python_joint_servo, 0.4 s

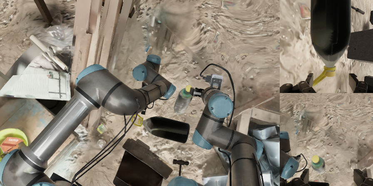R joints 93 -63 111 -165 -83 169, 656 -71 519, 45 14 -88, 27 -96 -2, 87. L joints 76 -7 58 -100 -109 250, 574 177 112, -68 -17 -71, -69 -16 70, 73. Camera 156 -6 1675, 30 15 -94, 45 -89 0
right.servo_j([1.620, -1.105, 1.941, -2.884, -1.446, 2.952])
right.gripper.move(0.087)
left.servo_j([1.334, -0.130, 1.012, -1.737, -1.898, 4.366])
left.gripper.move(0.073)

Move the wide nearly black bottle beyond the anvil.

right.servo_j([1.632, -1.205, 1.820, -2.490, -1.508, 2.960])
right.gripper.move(0.088)
left.servo_j([1.336, -0.119, 1.005, -1.731, -1.901, 4.376])
left.gripper.move(0.072)
